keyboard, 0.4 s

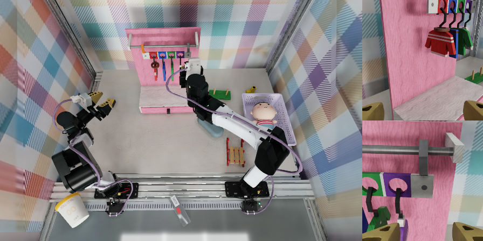R 35 581 588, -7 5 100, 100 -3 7, 37. L -338 676 503, 64 -9 77, 77 -1 -64, 57. Camera 954, 0 87 50, 100 1 0

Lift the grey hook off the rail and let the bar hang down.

R> r4 w12 i1 e1 L> x1
